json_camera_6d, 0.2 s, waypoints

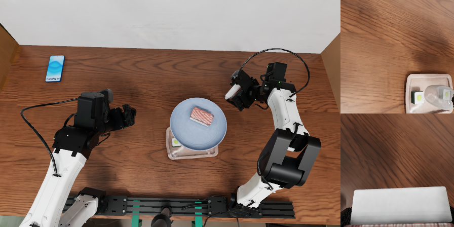R 264 -81 874, -42 -9 90, 67 -70 24, 75. L -167 4 739, 30 -23 93, 91 -23 -35, 95. Camera 919, 1 -40 -92
{"right": {"position": [0.264, -0.081, 0.874], "rotation": [-0.607, -0.709, -0.358, 0.674, -0.699, 0.241], "gripper": 0.075}, "left": {"position": [-0.167, 0.004, 0.739], "rotation": [-0.295, -0.945, -0.141, 0.908, -0.231, -0.350], "gripper": 0.095}}

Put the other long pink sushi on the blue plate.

{"right": {"position": [0.256, -0.084, 0.845], "rotation": [-0.789, -0.542, -0.290, 0.529, -0.839, 0.129], "gripper": 0.065}, "left": {"position": [-0.167, 0.004, 0.739], "rotation": [-0.297, -0.945, -0.140, 0.907, -0.233, -0.352], "gripper": 0.095}}
